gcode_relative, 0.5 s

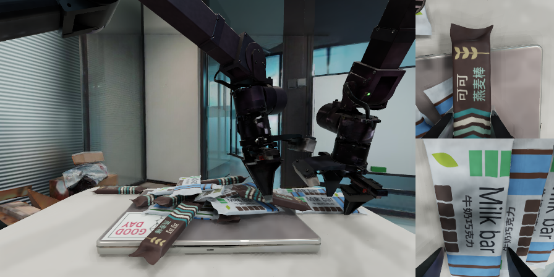R 383 -296 21, 27 -1 -96, 96 -1 27, 57. L 317 -112 64, -7 -18 -98, -100 7 6, 34. Camera -34 -11 181, 100 1 -5, 1 -100 0

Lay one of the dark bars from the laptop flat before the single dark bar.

T1 G91 G1 X-14.1 Y26.8 Z47.7 A1.3 B1.5 C-7.6 S56.0
T2 G91 G1 X28.6 Y98.9 Z52.0 A-3.5 B0.1 C1.2 S0.0
